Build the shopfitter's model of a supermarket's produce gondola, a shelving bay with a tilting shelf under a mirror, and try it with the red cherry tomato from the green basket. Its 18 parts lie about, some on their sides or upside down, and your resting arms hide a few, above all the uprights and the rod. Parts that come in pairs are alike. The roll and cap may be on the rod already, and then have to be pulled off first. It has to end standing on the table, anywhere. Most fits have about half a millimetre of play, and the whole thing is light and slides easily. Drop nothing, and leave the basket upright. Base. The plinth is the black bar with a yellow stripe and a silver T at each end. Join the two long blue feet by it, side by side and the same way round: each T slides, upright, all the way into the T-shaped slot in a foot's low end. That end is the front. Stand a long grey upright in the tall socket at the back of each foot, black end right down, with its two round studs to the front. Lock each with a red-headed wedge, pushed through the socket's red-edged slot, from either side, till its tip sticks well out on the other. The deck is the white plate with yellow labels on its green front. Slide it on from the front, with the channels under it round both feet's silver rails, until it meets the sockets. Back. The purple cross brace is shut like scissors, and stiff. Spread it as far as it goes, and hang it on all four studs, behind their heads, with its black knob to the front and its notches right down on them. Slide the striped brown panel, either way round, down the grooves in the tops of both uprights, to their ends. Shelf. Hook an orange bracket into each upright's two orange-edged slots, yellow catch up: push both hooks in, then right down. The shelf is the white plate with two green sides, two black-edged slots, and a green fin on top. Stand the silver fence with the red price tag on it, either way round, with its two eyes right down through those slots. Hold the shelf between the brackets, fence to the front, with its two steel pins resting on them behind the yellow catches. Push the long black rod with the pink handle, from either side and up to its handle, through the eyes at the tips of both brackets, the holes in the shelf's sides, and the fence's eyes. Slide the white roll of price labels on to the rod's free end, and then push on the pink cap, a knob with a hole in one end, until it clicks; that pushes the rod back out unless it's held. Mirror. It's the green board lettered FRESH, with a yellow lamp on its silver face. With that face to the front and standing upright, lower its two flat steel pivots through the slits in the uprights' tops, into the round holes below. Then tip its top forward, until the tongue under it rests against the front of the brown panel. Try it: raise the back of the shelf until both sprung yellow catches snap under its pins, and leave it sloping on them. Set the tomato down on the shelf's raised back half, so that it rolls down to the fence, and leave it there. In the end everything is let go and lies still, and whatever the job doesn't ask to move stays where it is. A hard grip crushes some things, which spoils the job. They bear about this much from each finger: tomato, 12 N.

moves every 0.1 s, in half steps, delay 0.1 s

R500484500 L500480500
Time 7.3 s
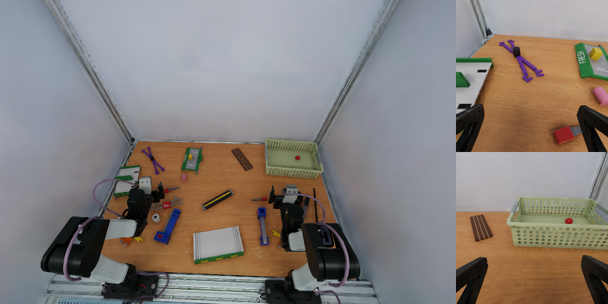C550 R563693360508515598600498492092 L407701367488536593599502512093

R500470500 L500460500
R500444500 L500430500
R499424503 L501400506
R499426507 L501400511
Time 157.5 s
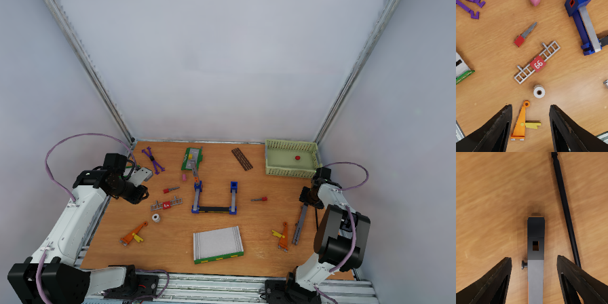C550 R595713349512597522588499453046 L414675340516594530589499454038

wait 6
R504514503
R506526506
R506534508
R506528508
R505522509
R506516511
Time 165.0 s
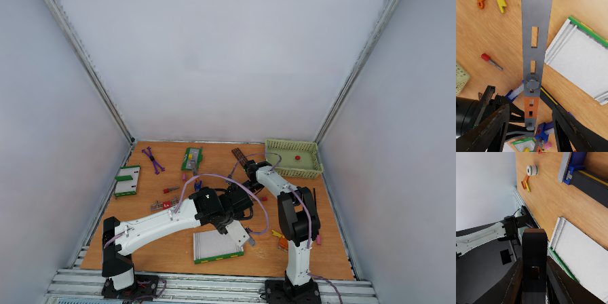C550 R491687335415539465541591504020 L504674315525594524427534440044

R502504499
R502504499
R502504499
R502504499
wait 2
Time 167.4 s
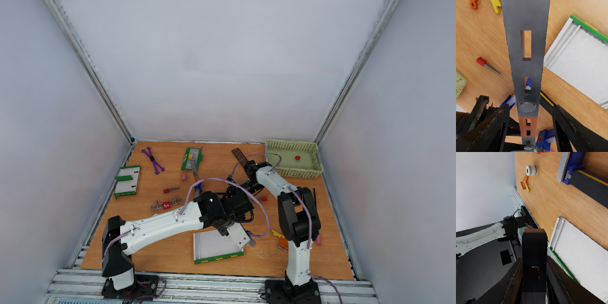C550 R491687335415540465541591504020 L505680316525594524426535442044

L508524511
L506524511
L506524511
L506522511
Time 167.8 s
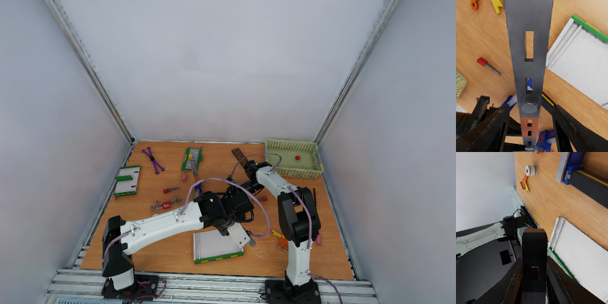C550 R491688335415540465541591504020 L506681316525594524426535442044

L502516508
L501508506
hold
hold
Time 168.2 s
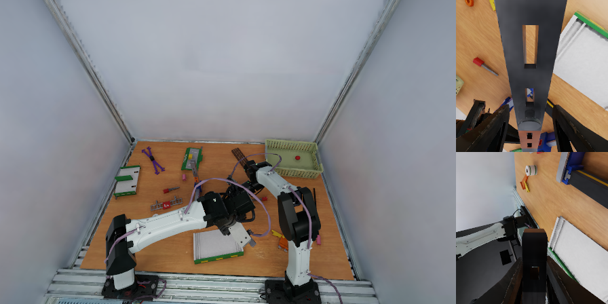C550 R491688335415540465541591504020 L506684317524594524426534442044

hold
hold
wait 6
L499498498500500500460
L499498498500500500460
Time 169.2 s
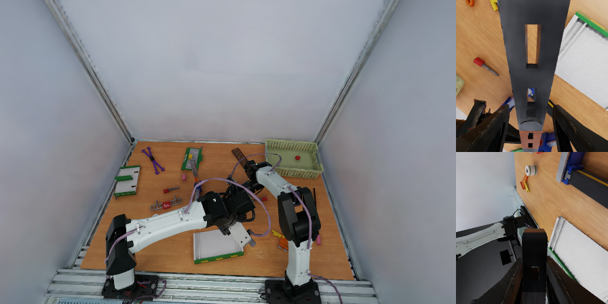C550 R491688335415540465541591504020 L506684317524594524426534442029

L499498498500500500472
L499498498500500500484
L499498498500500500484
L499498498500500500484
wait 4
R500500500500500500518
R500500500500500500518
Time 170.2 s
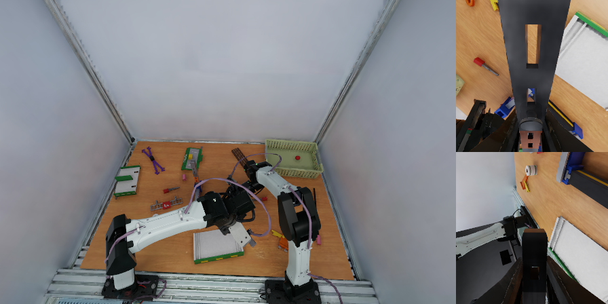C550 R491688335415540465541591504020 L506684317524594524426534442018

R500500500500500500517
hold
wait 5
R520490507
R538482516
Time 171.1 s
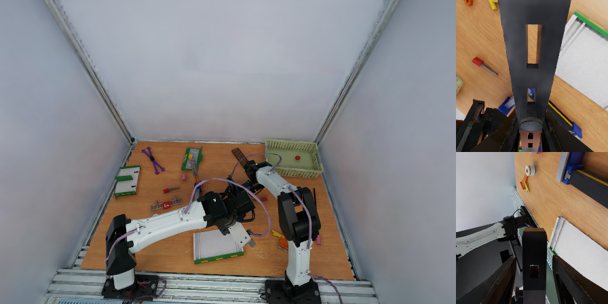C550 R491688335415540465541591504037 L506684317523594524426533442018

R555474523
R564470534
R545488524
R525506509498494496500
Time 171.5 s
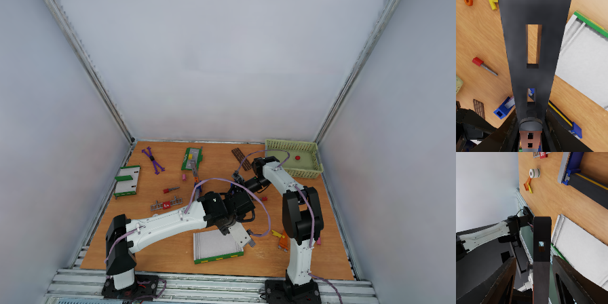C550 R499682338414539467540592504037 L506684317523594524426533442018

R509514500496492497500
R501514502498492496500
R499514507
R499514507
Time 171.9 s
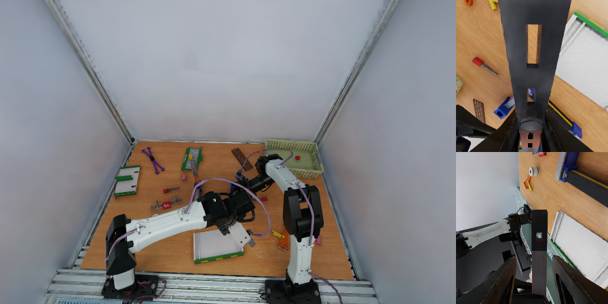C550 R501681338415539466540591503037 L506684317523594524426533442018

R499512507
R499508503
hold
hold
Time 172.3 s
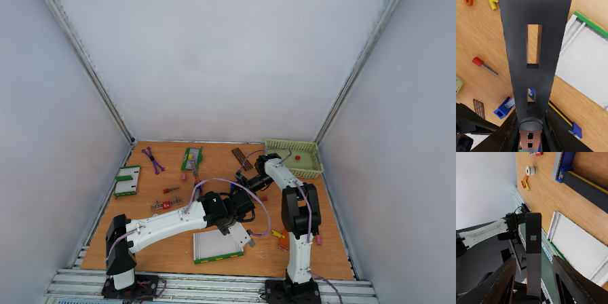C550 R501683339416540464541591504037 L506684317523594524426533442018

hold
R506494508512498496500 L510500515504492491490
R517490516521496493500 L521500530508484485490
R542480532542490482540 L532496555513464473490
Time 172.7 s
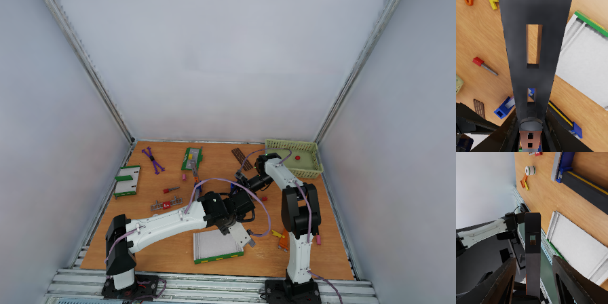C550 R501683339416541464542590506037 L506684317524594525426534442018

R567472546558486473540 L541492580516444462490
R586496563572482461540 L538482600517424452490
R602524577577482452516 L534474611516414446490
R607562590578482442511 L529468614515408440490
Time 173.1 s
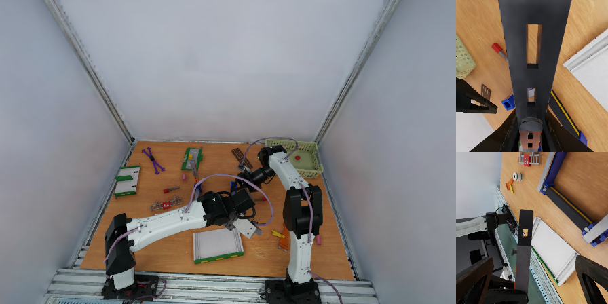C550 R508682347425559471551580531086 L510682326531587537447548431018

R609582610583484440500 L526466613514408438490
R606580627583488440500 L520468609514408433490
R608572633580492441500 L516468610512408430490
R591556610562498451500 L510470608511410428490
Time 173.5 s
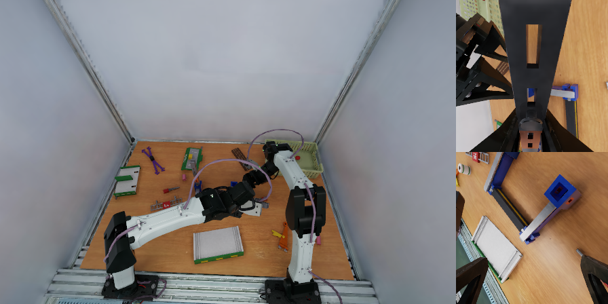C550 R523693362448585493565545561091 L513674340534573559499563423018

R574542587547500461500 L505470606512412425490
R549524558532502476500 L498468603512416421490
R533514537522502486500 L495464600515418417490
R523510522514504492500 L490462596516420415490
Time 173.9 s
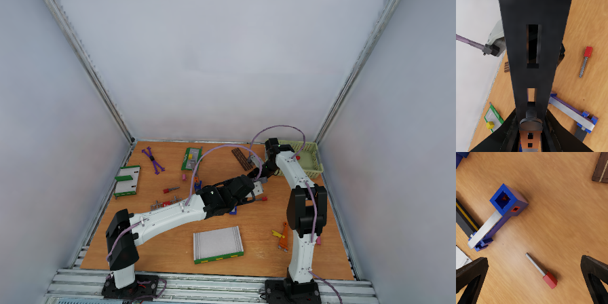C550 R530697370460592506569525568091 L513669351531561573541561432018

R519506515509504495500 L487464593515422413490
R517504511508504498500 L484484588516424412490
R515502510508504498500 L483502586518426411490
R514500509506504499500 L481526578521428412490
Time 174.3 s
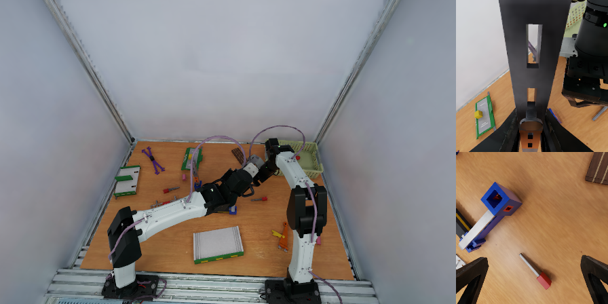C550 R531699371463592508570522568091 L511664361524546586580541456018

R508494507506504499500 L481544574523432413490
R501486506 L481554558520444428490
R499486503 L482552546519456442490
R497488499 L487538534516470458490
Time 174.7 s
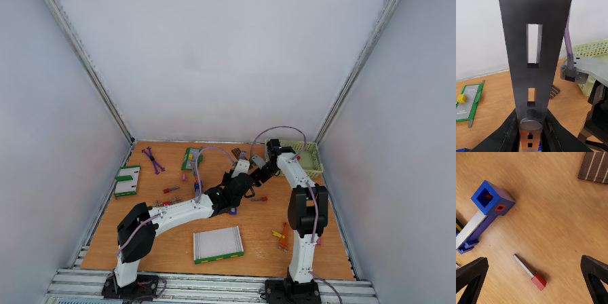C550 R533699373463592511571520568091 L509672369511533594598512484018

R499496498 L489526526513478470490
R498500496 L492518523509484479490
R499504498 L492516518507488487490
R498504496 L492518515504490491490
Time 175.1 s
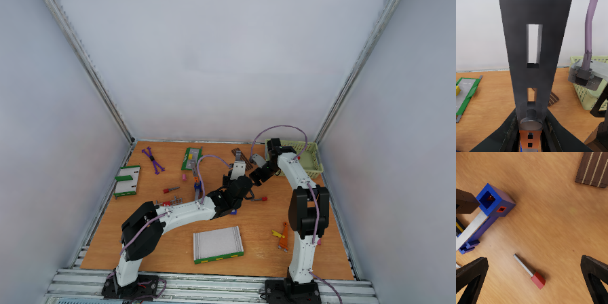C550 R533698373463592512571519568091 L508672371509527596600502491018

R499504498 L492522515503492494490
R501504497 L492524515503492496490
L492524515501492497490
L493522513502494499490
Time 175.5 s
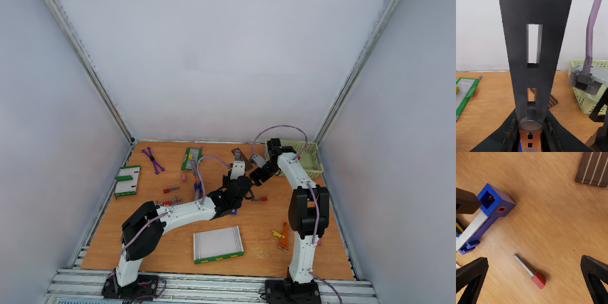C550 R533698373463592512571520568091 L508673371508526596600500492018

L495516507
L499504503
L502496499
L502494499
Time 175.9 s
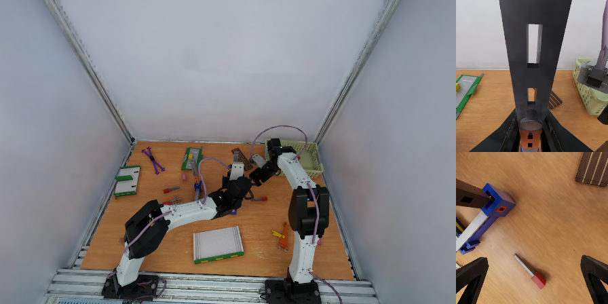C550 R533698372463592512571520568091 L507676373505526596600500494018

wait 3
L500504500
L498508501
L498510501
L498512501
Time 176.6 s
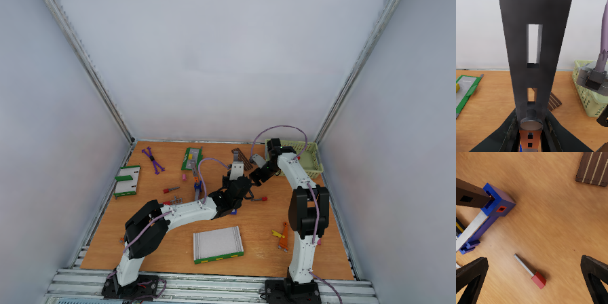C550 R533698372463592512571520568091 L507675373506525597600499495018

L498514501
L499516503
L499520503
L501522502
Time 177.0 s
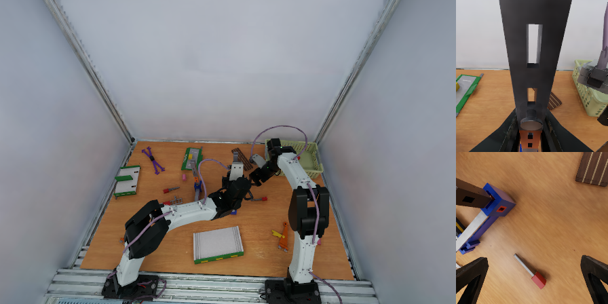C550 R533698372463592512571520568091 L507676373506525597600499495018

L501518502
L499514503
L498510501
L498510501
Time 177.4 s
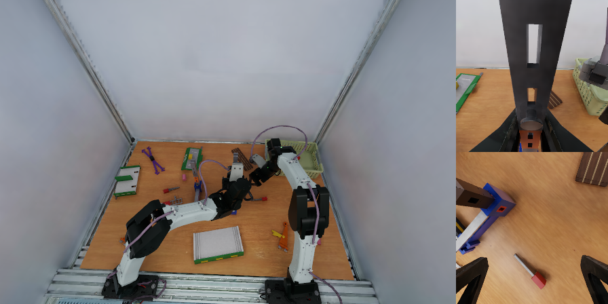C550 R533698372463592512571520568091 L507678373506525597600499495018

L498510501
L500510500
L501508502
L501506502
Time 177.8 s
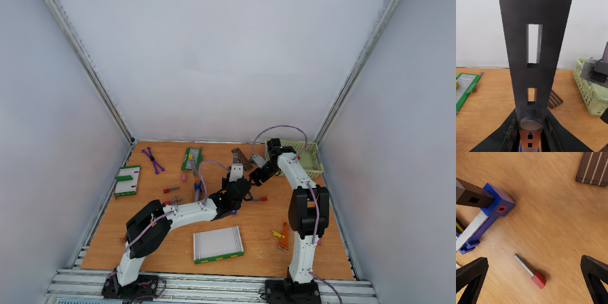C550 R533698372463592512571520568091 L507678373505525597600499495018

L501504502
hold
hold
L503518501
L503534501
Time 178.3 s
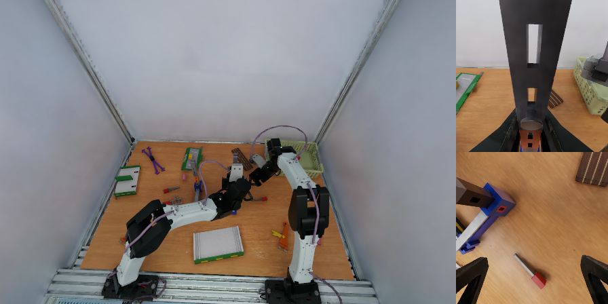C550 R533698372463592512571520568091 L507679373505525597600499495018

L503546501
L503550501
L502532499
L502522499
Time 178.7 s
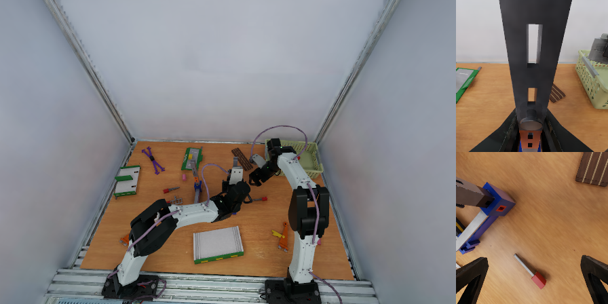C550 R533698372463592512571520568091 L507686373506526596600500494018

L502518499
L502520499
L502520499
L502516499
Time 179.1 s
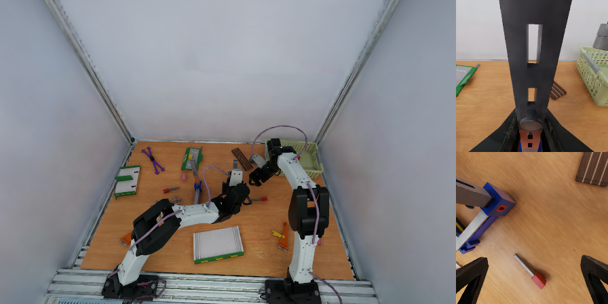C550 R533698372463592512571520568091 L507689373506526596600500494018

L502512499
L501508497
L501506497
L501506497
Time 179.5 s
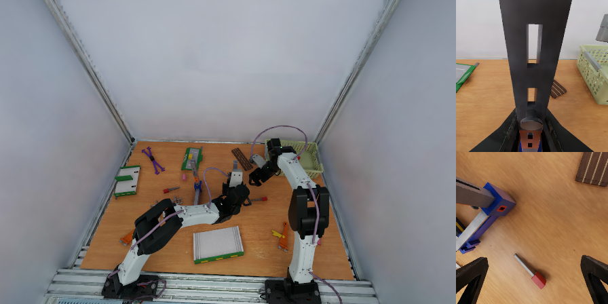C550 R533698372463592512571520568091 L507690373506526596600500494018

L501504497
L501502497
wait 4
L500502500498498501522
L500500500498500501522
L500500500500500500520
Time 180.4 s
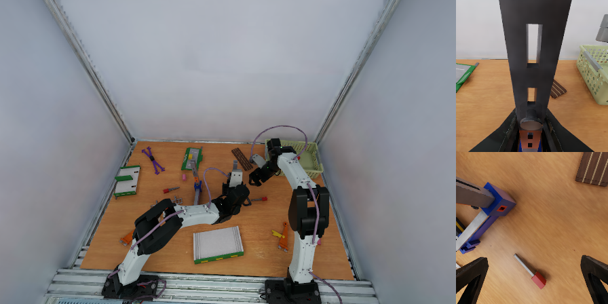C550 R533698372463592512571520568091 L507691373506525597600500494037

hold
hold
hold
hold
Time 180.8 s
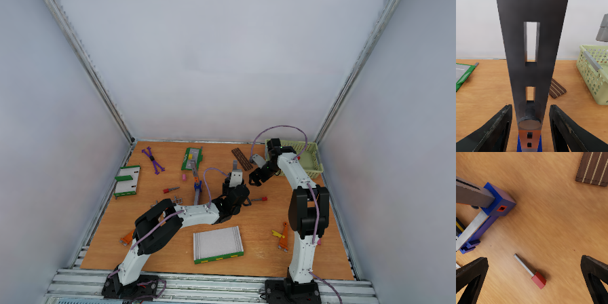C550 R533698372463592512571520568091 L507691373506525597600499494038

hold
L499496489
L499494478
L497490461
L495482448
L498470445
L501454447503500494500
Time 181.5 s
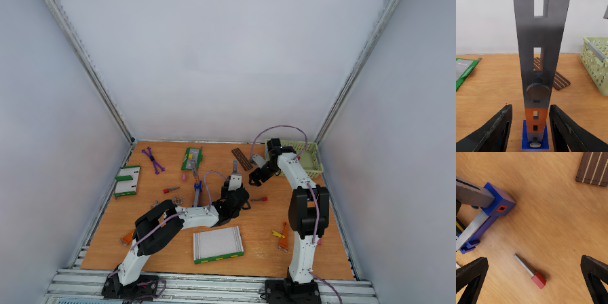C550 R533698372463592512571520568091 L506695368505528596600503494038

L501452459500502496500
L498462467497506499500
L501478459490518507492
L506488444484530513492
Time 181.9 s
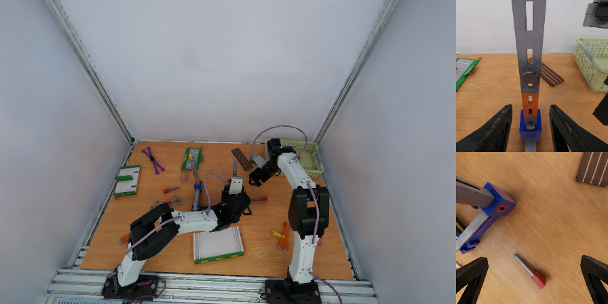C550 R533698372463592512571520568091 L506691364507527596600502492037

L513498418475548520494
L520502398468560524500
L513514373463572529500
L507526356458578532500
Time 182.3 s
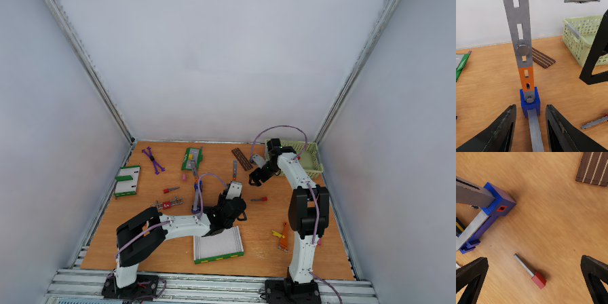C550 R533699372463592512571520568091 L506693353523541588595508471031

L493542338453584534500
L486548330450586534500
L483548332450586534500
L483546337449588532500
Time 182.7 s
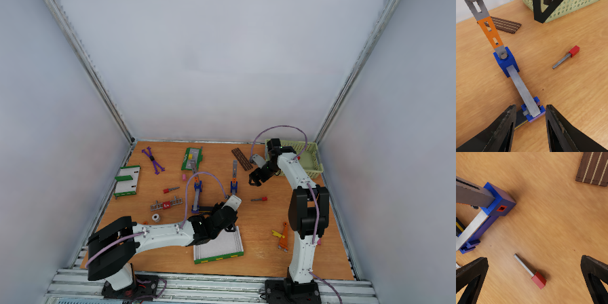C550 R533699372463592512571520568091 L503697334542561568580511441031

L482536339448590530500
L478530337447592528500
L469520337446590522500
L464510335446588518500
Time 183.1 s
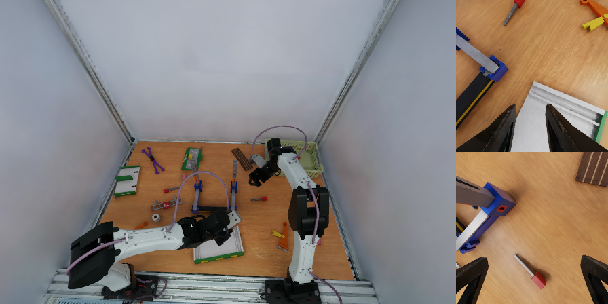C550 R533699372463592512571520568091 L500703313552581529547501412031

L470512364454570511500
L480518391464554505500
L491518423476536502500
L494520446484524500500
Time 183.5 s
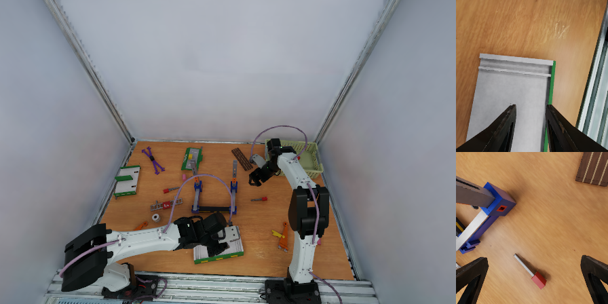C550 R533699372463592512571520568091 L498705300552585503525488404031

L496514463489516501500
L498510471491512500500
L503504476493510499500
L504500478493510499500
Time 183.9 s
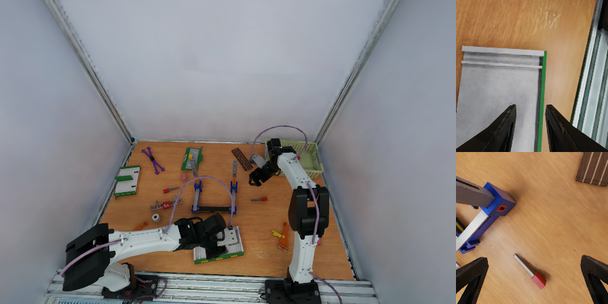C550 R533699372463592512571520568091 L497707297551586498521485403031

L502500478495510498500
L502500478495510498500
L503498480495508498500
L501498486497506499500
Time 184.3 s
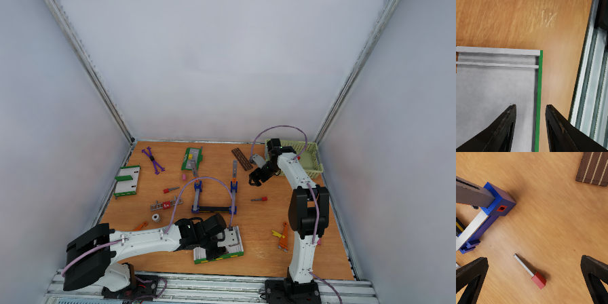C550 R533699372463592512571520568091 L497707296551586496519484403031

L500498491
hold
hold
hold
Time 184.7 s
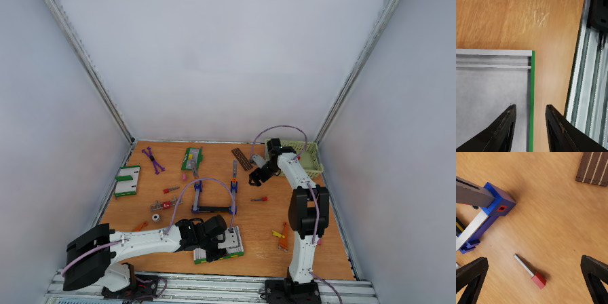C550 R533699372463592512571520568091 L497707294552585493517482403031

hold
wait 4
L507512501
L514522501
L521530500
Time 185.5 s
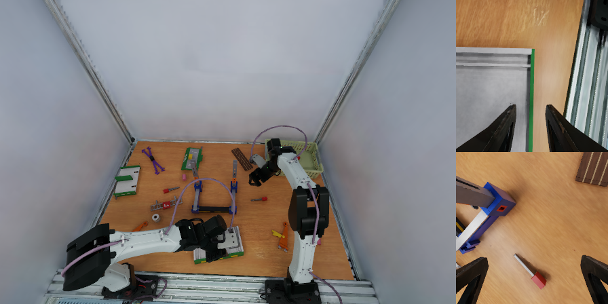C550 R533699372463592512571520568091 L497708294551586493516482403031

L517528502
L518524504
L517518507
L520518507
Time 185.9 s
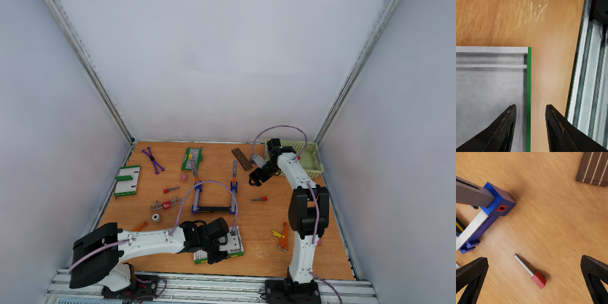C550 R533699372463592512571520568091 L499711293550586492515482403031

L520522507
L520522507
L520522507
L516516509
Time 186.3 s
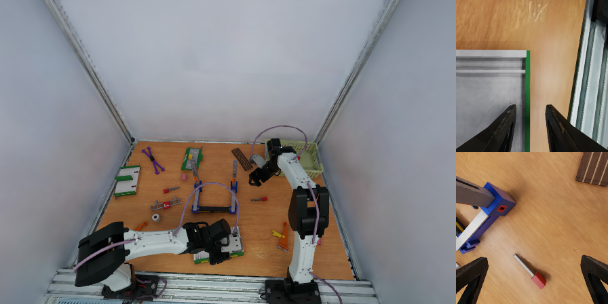C550 R533699372463592512571520568091 L501714292550586492515482403031

L514510509
L510506510
L509506509
L507506510
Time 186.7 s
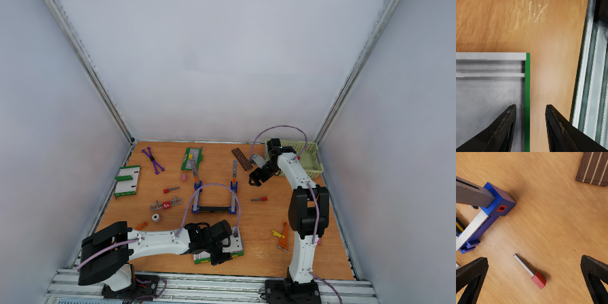C550 R533699372463592512571520568091 L501715292551586492515482403031

L506506508
L504506507
L503504505
L502502504
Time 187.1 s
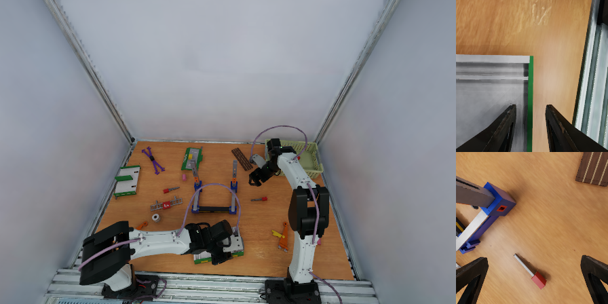C550 R533699372463592512571520568091 L502715293551586493516483403031

hold
hold
hold
hold
L500500500497502499470
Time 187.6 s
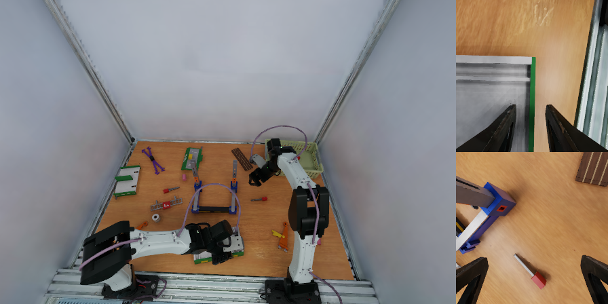C550 R533699372463592512571520568091 L502715294551586494517483403031

L500500500497502499470
L500500500498502501483
hold
hold
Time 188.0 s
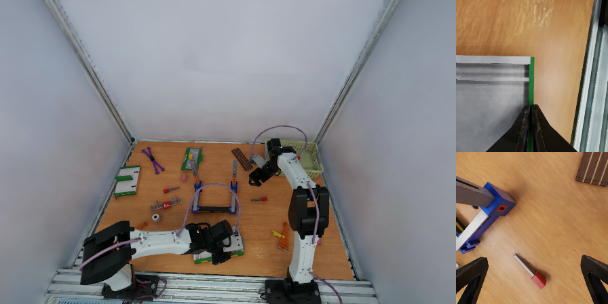C550 R533699372463592512571520568091 L502715293552585494517483403005

hold
hold
hold
hold
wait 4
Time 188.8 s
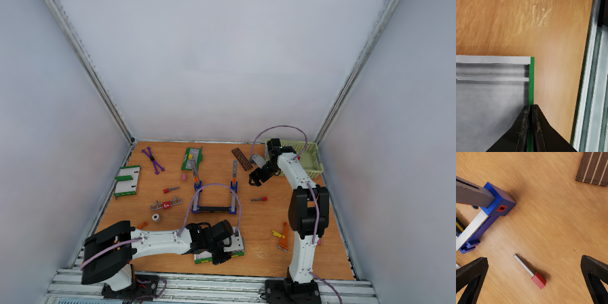C550 R533699372463592512571520568091 L503715293551585493516482403005

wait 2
L497486499
L497474499
L497456499
L500438500
L503426501502498495496
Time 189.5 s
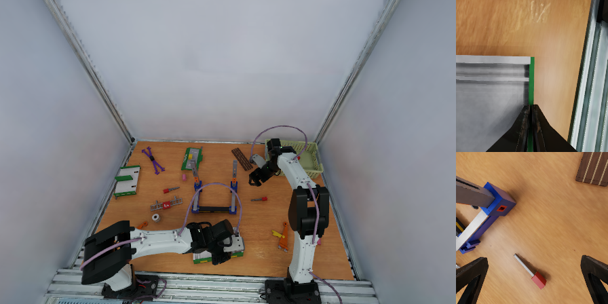C550 R533699372463592512571520568091 L501715293548587491516482403005

L509418504503498489496
L517410511503494480496
L521406518502492474496
L523374531498484462496
